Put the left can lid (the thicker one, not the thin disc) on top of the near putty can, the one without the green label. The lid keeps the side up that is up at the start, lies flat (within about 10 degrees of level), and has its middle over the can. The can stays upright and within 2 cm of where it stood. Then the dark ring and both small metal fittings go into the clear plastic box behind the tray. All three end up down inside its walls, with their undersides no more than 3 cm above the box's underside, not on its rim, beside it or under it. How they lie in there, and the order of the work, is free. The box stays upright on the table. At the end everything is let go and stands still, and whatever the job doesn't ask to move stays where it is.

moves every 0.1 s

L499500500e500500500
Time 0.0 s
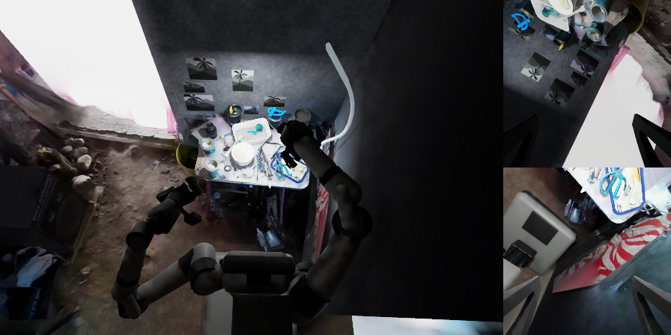C564 R550730370499600501576500565090e570672295 L451725344505559580415545472089e412757253

L495497502501499499500e500501501
L491496504501498497500e500502502
L487494506501496495500e500503503
L482491508502495493500e500504505
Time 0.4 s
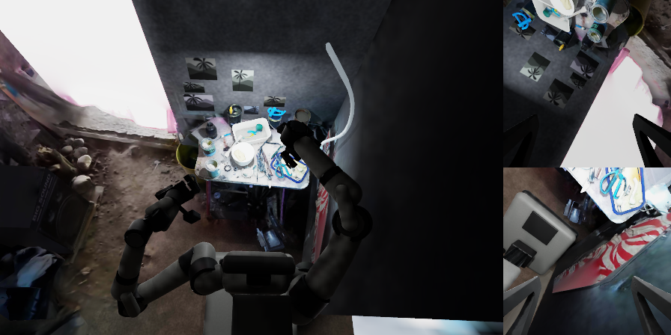C564 R550730370499600501576500565090e570672295 L449725346507560580417548471089e412757254

L478491510502494491500e500506506
L474491511502493490500e500507507
L471491513502493489500e500507509
L469492515502492487500e500508510
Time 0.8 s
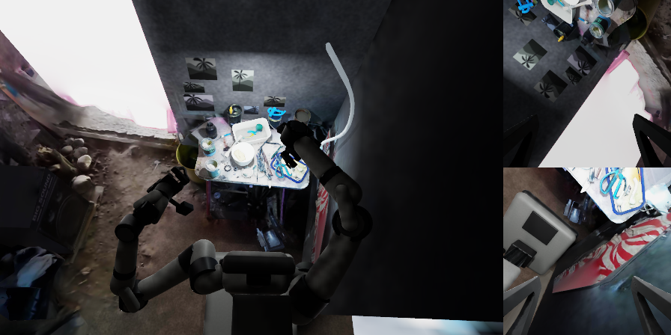C564 R550730370499600501576500565090e570672295 L441724351510559580427559466089e412759257

L467493516501492486500e500508512
L466495517501492485500e500508514
L465497519500492485500e500508516
L466500521499492484500e500509517
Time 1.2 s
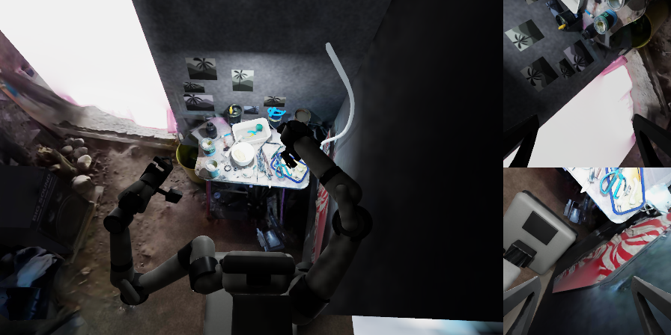C564 R550730370499600501576500565090e570672295 L431724359515558580442571459089e411762262

L467503524499492483500e500508519
L470506526498493482500e501509521
L474510528497494482500e502508523
L478513530496495483500e502507525
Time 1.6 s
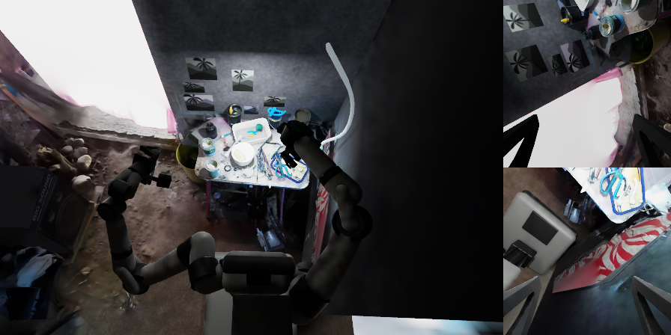C564 R550730370499600501576500565090e570672295 L421729372524559577466580450089e412765272

L483516532495495483500e503506526
L489519535493496483500e503505528
L497520537492498484500e504503530
L505522538492499485500e505501531
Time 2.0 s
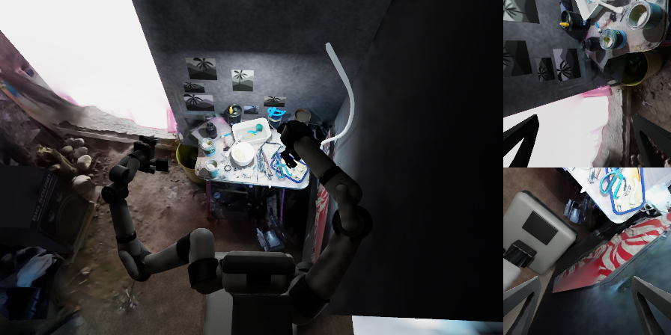C564 R550730370499600501576500565090e570672295 L420739386536562570485578439089e413766283

L513523539491500487500e507500531
L521524539490501488500e508498532
L529523538489503490500e509496533
L536522535489504492500e510494533
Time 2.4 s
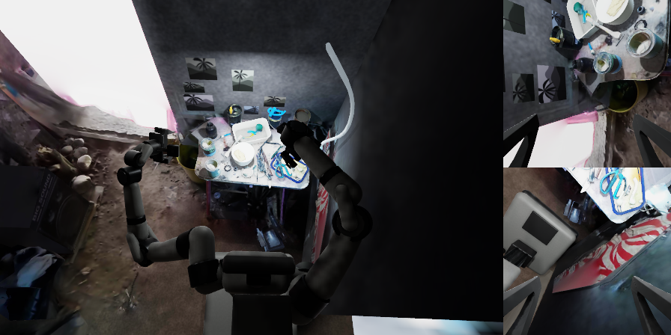C564 R550730370499600501576500565090e570672295 L431751401548567557493568427089e416765295

L543522533488504494500e511492533
L549521529488505497500e512490532
L553520525488506499500e513488532
L554519521489506501500e514486531
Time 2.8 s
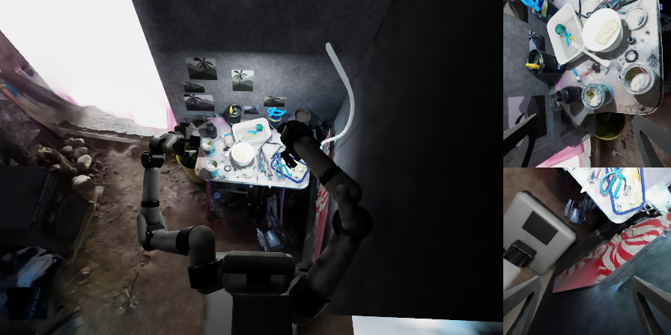C564 R550730370499600501576500565090e570672295 L453762411554575539489553416089e421761306

L555519516489507504500e515485529
L555519511489507506500e516484528
L553518507490507508500e516482526
L550517503491506510500e516481524
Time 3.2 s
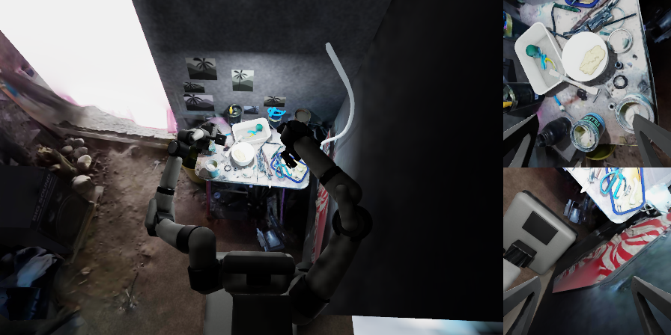C564 R550730370499600501576500565090e570672295 L475773413549585521475536410089e427755316

L545517499492506511500e516481521
L541516496494506512500e516481519
L535517495495506513500e516481517
L529516494496505514500e516481516
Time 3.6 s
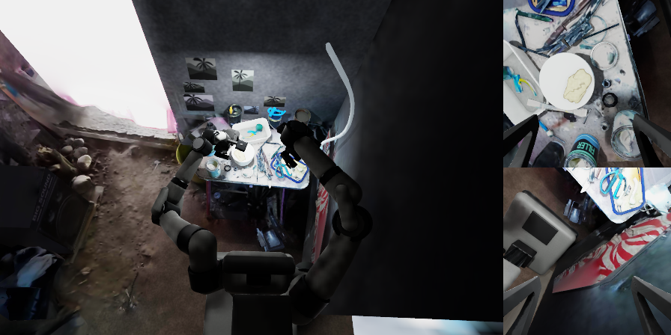C564 R550730370499600501576500565090e570672295 L491783409534594508461522410089e433747323

L523514494497504515500e516481514
L519512494498504515500e515482512
L514511494499504514500e514483511
L510510494499503513500e513484509
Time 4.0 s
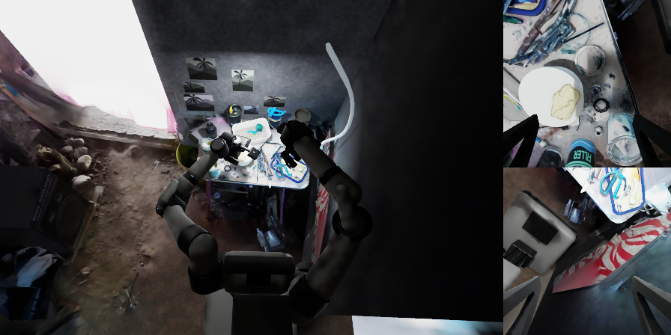C564 R550730370499600501576500565090e570672295 L497790405515599503453510412089e438741327

L506509496500502513500e512485508
L504506498501502512500e511487507
L503504498501502511500e510489505
L500503499501502509500e508490504
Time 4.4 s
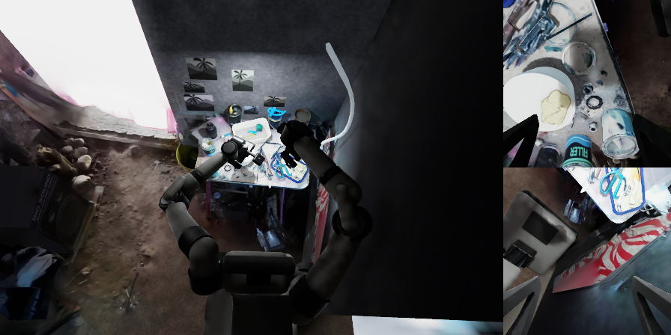C564 R550730370499600501576500565090e570672295 L498794403499600503449502414089e441736329

L500502500501501507500e506492503
L499500502502500505500e505494502
L500499502502500503500e504497502
L501498503e502499501
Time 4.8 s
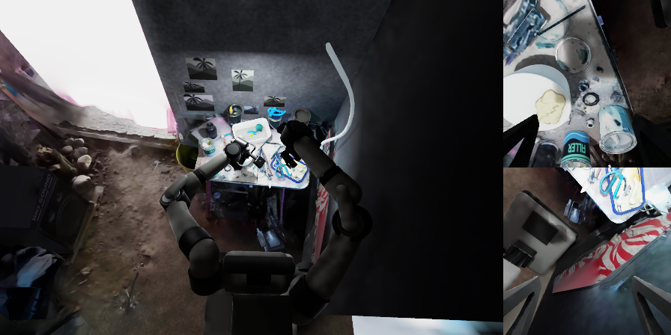C564 R550730370499600501576500565090e570672295 L497795402493600504448499415089e442734330

L502498503
L502498503
L502498502
L501498502
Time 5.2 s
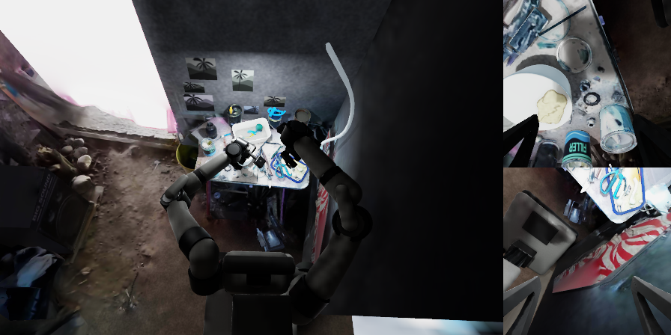C564 R550730370499600501576500565090e570672295 L498795402493600504448500415089e443734330

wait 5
L489505507498498501488
L477509514497496502488
L469512518496495502476
L470512517496496502483e511490505
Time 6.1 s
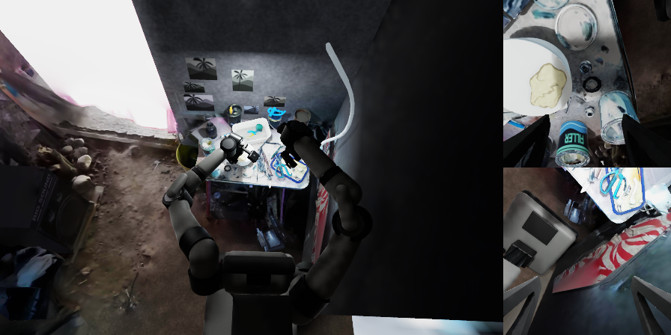C564 R550730370499600501576500565090e570672295 L488797409489599501454496411063e445734331

L473513517496496501491e515488507
L475511518497496501485
L478507520499496500484
L481508517498497501491
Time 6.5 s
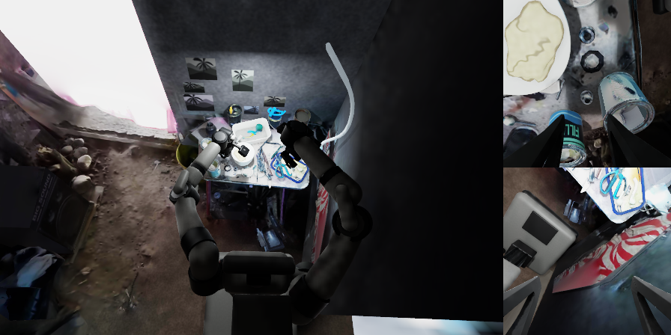C564 R550730370499600501576500565090e570672295 L476802416487599496460491409040e451732334

L489508509e520494507
L494507507498499500491e521492507
L495505508499500500491
L494502510500499500495
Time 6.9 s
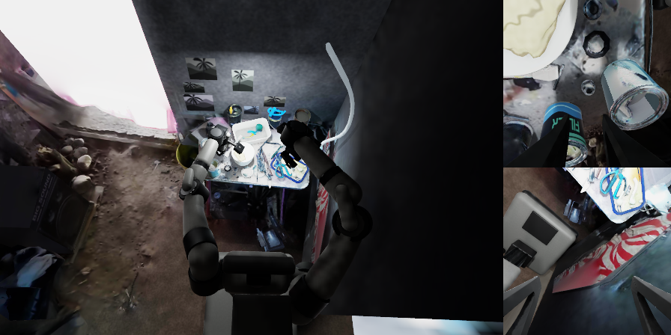C564 R550730370499600501576500565090e570672295 L471804419486599493463488408031e459731336

L495504506
L498506504499500500500e516502505
L499509502498499500500e512506504
L500511500
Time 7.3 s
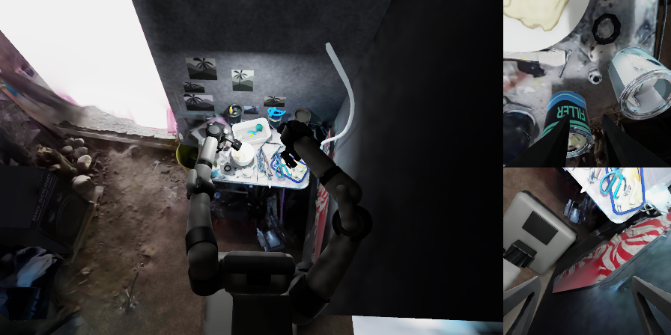C564 R550730370499600501576500565090e570672295 L468804423485599493466488407031e464732338

L502509498
L501508499498500500500
L501506501
L503506501e507507501
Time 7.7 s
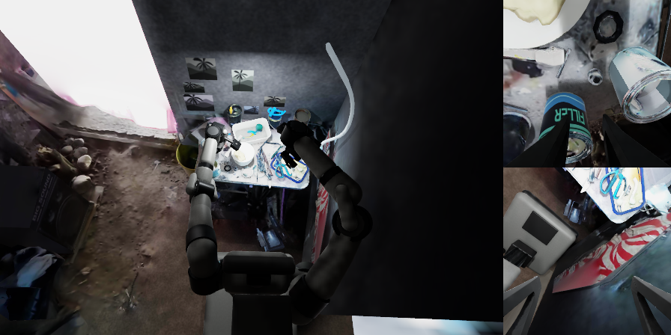C564 R550730370499600501576500565090e570672295 L467806424485599492467487406031e464737338

L504506498e507501501
L503503498
L502500501
L500499502
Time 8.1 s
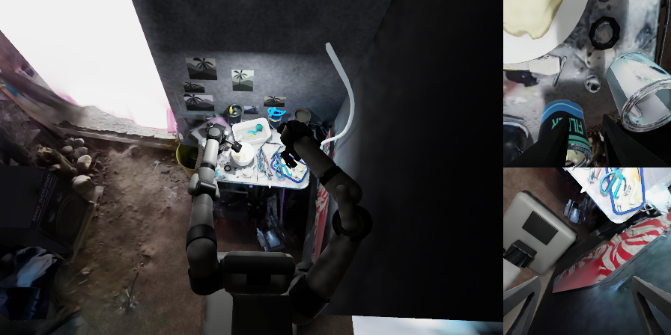C564 R550730370499600501576500565090e570672295 L468808422484598490466485407031e466737339

hold
hold
hold
hold
L500502499499503502500
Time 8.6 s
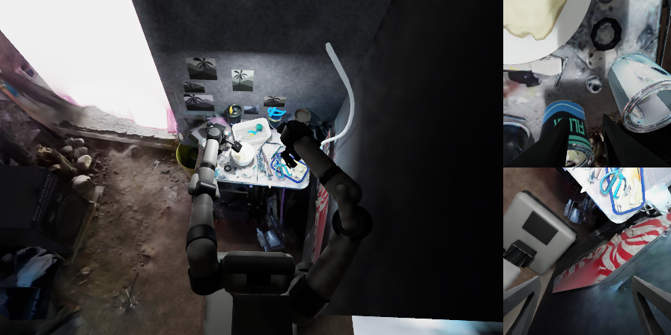C564 R550730370499600501576500565090e570672295 L468808423485598491465486407031e466737339

L500504498499506504500
L501506495499509507500e508492501
L502509493498510507500e510488502
L499507495498509507500
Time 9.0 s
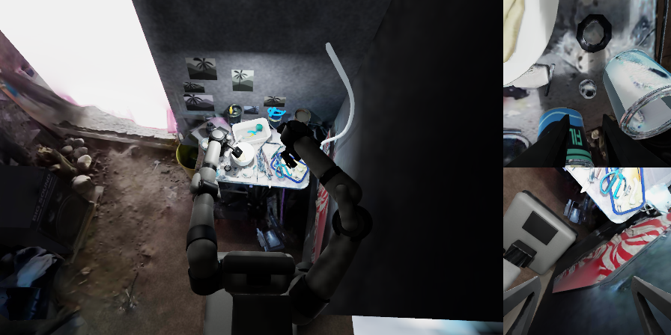C564 R550730370499600501576500565090e570672295 L468812420477597490458481411031e467736339

L502502499499510507500
L506505497499512507500
L505507496499511507500e513491501
L502506497499507504500
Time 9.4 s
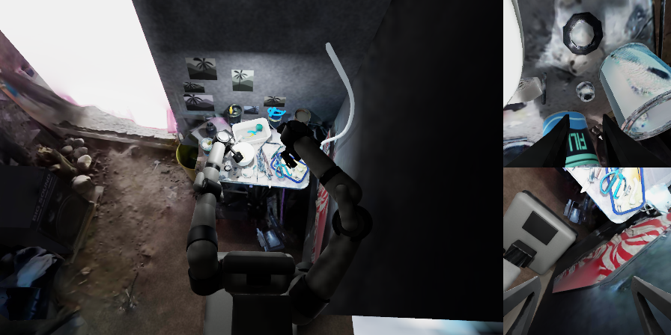C564 R550730370499600501576500565090e570672295 L468814419466594493447475419031e470734339

L501505499500504502500
L500506499
L498507499500502502500
L498508498499502502500
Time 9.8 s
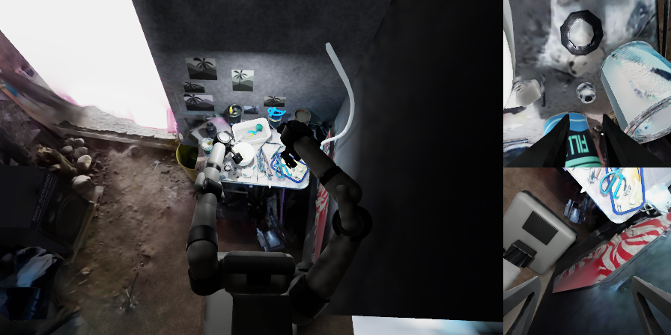C564 R550730370499600501576500565090e570672295 L468815420465593495445475420031e471735339

L499506499
L499504498
L497500498
L496499499
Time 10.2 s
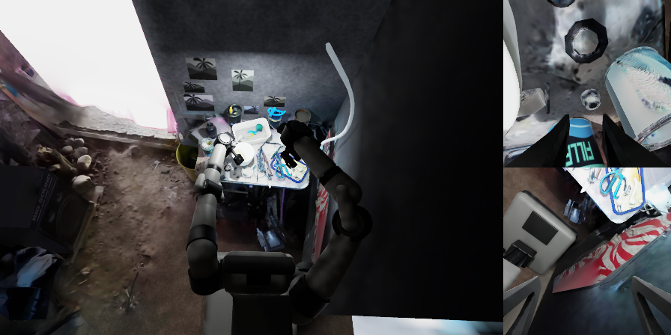C564 R550730370499600501576500565090e570672295 L469817420465594496444475421031e471736339

L497500499
L496500498
L498501498
hold
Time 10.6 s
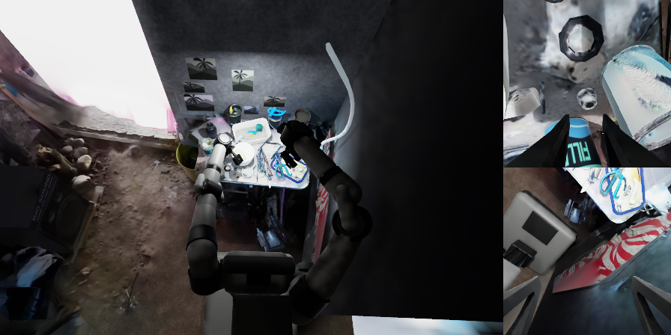C564 R550730370499600501576500565090e570672295 L468817419464593495445474421031e471736339

hold
hold
L500502501
L499505500
L498505499
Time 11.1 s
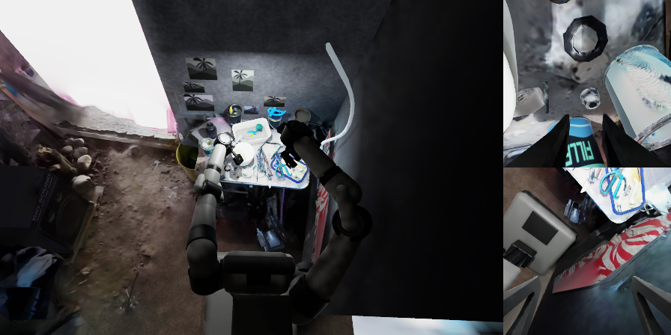C564 R550730370499600501576500565090e570672295 L469817419464593495444475421031e470737339

L495507498
L495507499
L496506498e500503500
L495506498
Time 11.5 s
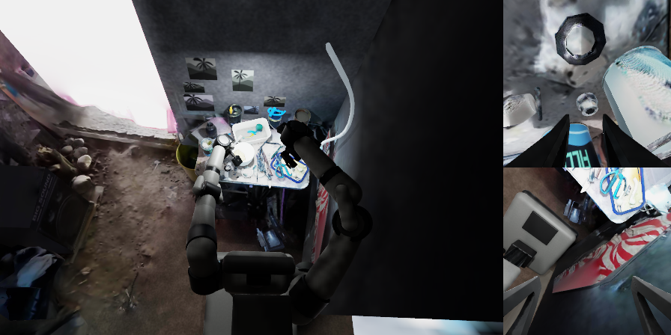C564 R550730370499600501576500565090e570672295 L466820419463593495445474421031e469740338

L496507499
L499506499
L499507498e501502500
L497506499
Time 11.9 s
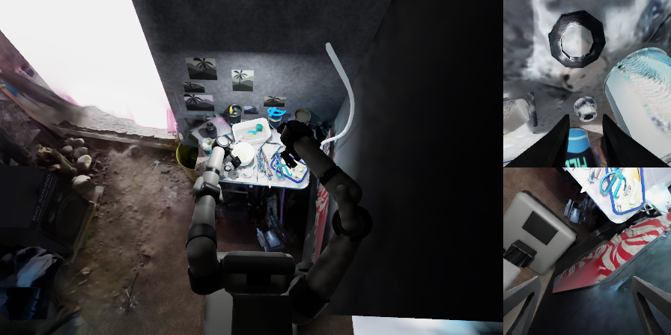C564 R550730370499600501576500565090e570672295 L465821419463593495445474421031e469741338

L497507499
L499507499
L499508498
L499505500
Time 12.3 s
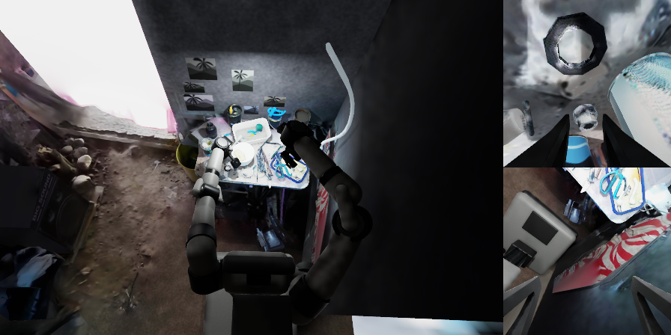C564 R550730370499600501576500565090e570672295 L465824418464593495444474421031e468743338

L499504501
L498505499e502503500
L499506498e503502500
L503506499
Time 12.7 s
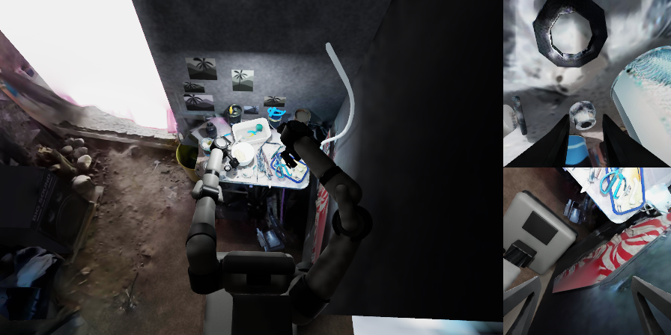C564 R550730370499600501576500565090e570672295 L463824419463593495445474420031e468745338

L505508499
L504509497
L500500500500500500500
L500500500
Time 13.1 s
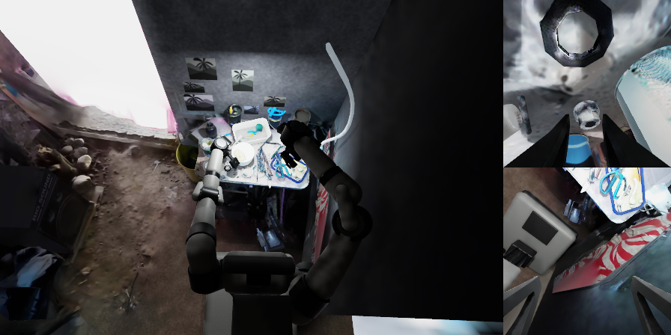C564 R550730370499600501576500565090e570672295 L463825420463593496445474420031e468747337

hold
L501502499
L501501499500500500478
L500500499500500500478
L501500500500500499488
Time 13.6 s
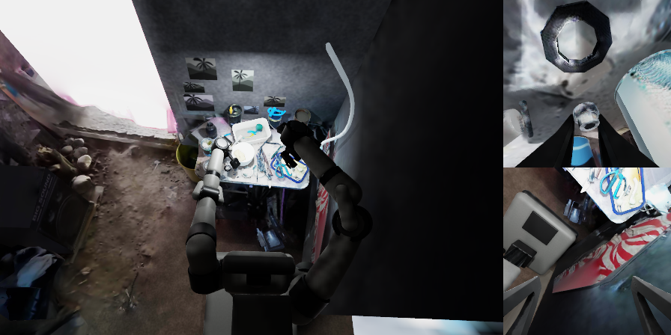C564 R550730370499600501576500565090e570672295 L464825419463593496444474421022e469746337

L499499501500499500488
L499500500500499500488
Le502497501
hold
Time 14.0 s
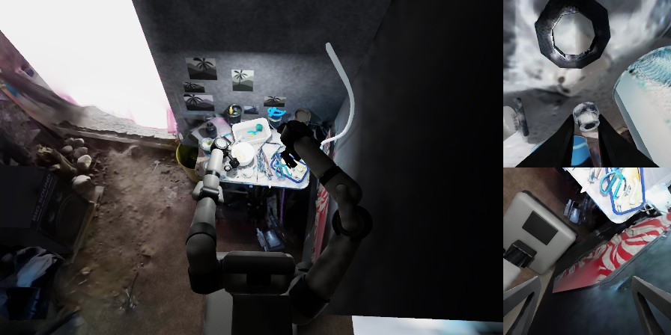C564 R550730370499600501576500565090e570672295 L463825419462592495445474421022e468747337

hold
L502500501
L502499502
L501500501
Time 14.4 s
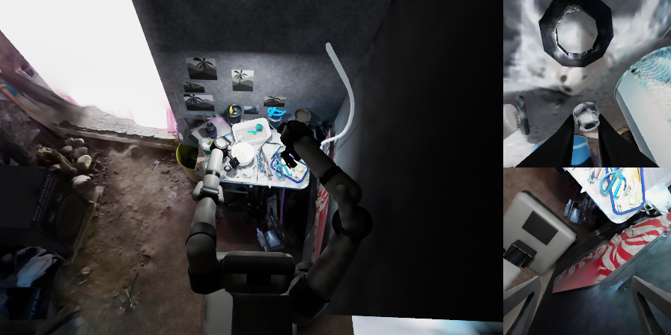C564 R550730370499600501576500565090e570672295 L463825420463593496445475420022e469747337

hold
Le501496501
Le500496501
hold
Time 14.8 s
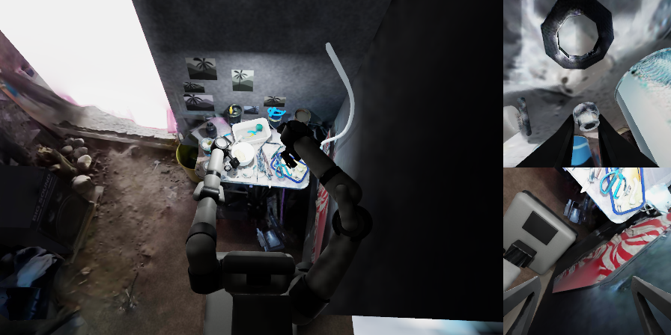C564 R550730370499600501576500565090e570672295 L464825419463593495445474420022e469747337

hold
hold
hold
hold
hold
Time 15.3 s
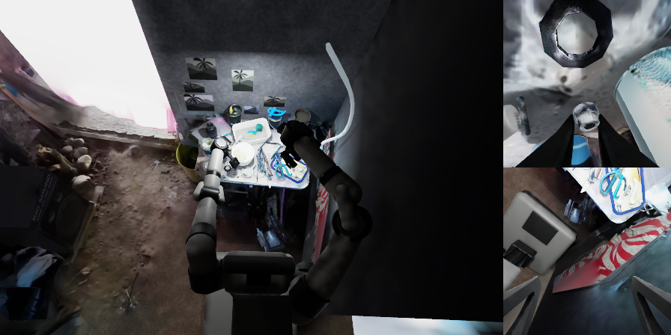C564 R550730370499600501576500565090e570672295 L463825419463593495445474420022e469746338

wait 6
L503493499
L506486499
L508478499
L510471503
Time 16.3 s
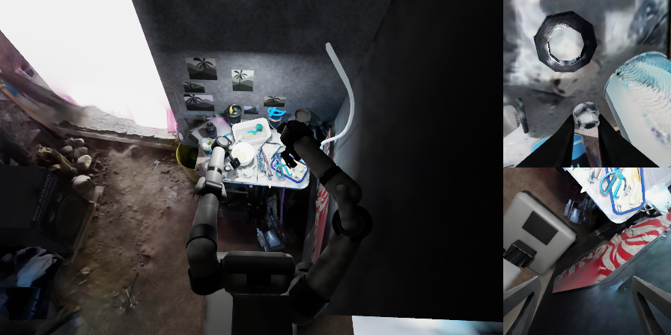C564 R550730370499600501576500565090e570672295 L465821417463593494445472421022e472736339

L511469503
L511473501
L506485500
L502494502
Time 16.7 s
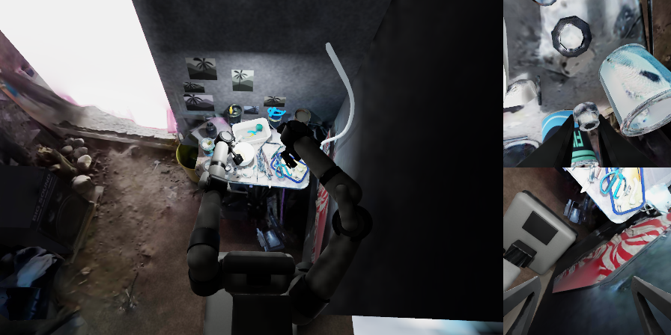C564 R550730370499600501576500565090e570672295 L468812418463593495445474421022e477726339

L500499501
hold
hold
hold
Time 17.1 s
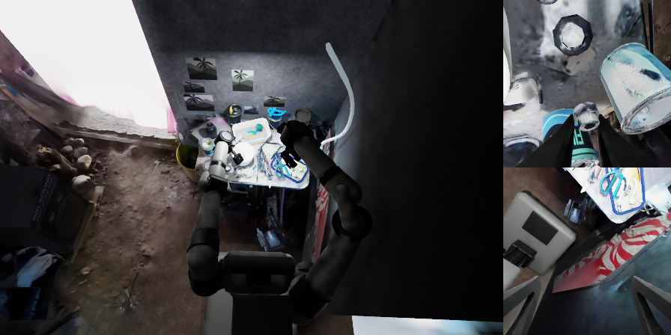C564 R550730370499600501576500565090e570672295 L468812418463593495445474421022e477726339

L499500501e499501500
L498499504501501500490e497504500
L497498507e493508500
L496496511501502499490e489513500
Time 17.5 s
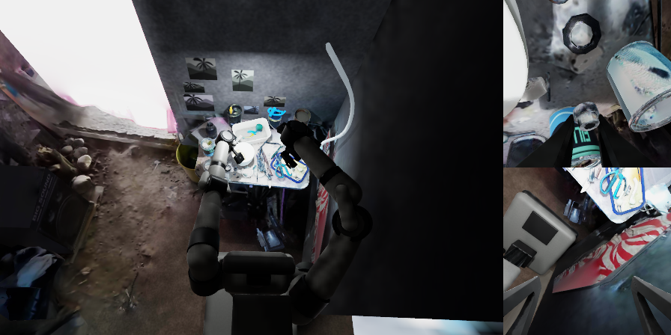C564 R550730370499600501576500565090e570672295 L470812420463593498443475421022e476728339

L492495511501502499490e484517500
L490496509501504500490e482520499
L492497507500505500490e480523497
L494497505500507500490e479526496
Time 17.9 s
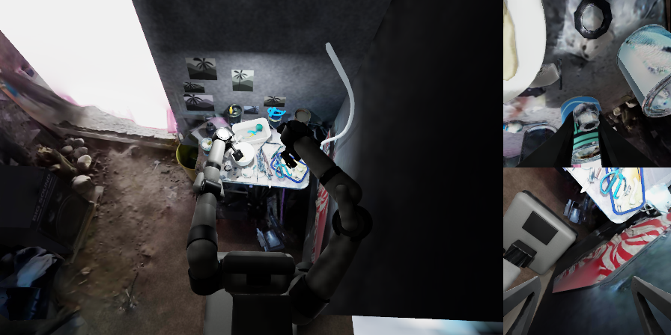C564 R550730370499600501576500565090e570672295 L469809425466594502438479425022e469736339

L496498502501508501490e478528494
L499500497500510501490e477529492
L501501492499511502490e478531490
L504502487499513502490e479531488
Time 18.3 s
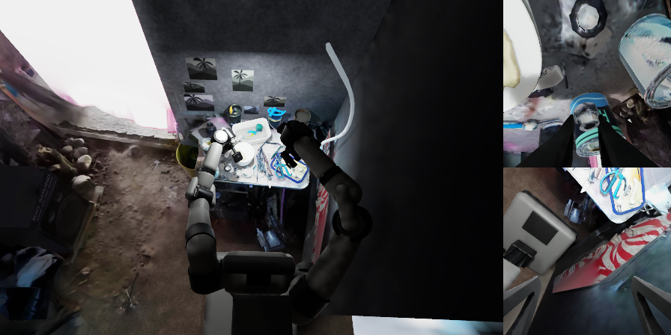C564 R550730370499600501576500565090e570672295 L471808424466594508429480433022e462746336

L508503482499514502490e478530486
L511505477498515502490e479528484
L512506473498515503490e481526483
L513505470498515503490e482525483
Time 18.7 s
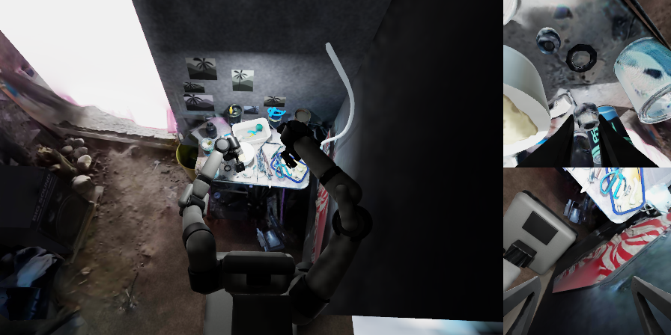C564 R550730370499600501576500565090e570672295 L480810414467593514414477454022e452756331

L511502470499514503490e486528482
L507500473499512503490e492533481
L506500475499511503490e498538481
L506501477499510502490e503543481
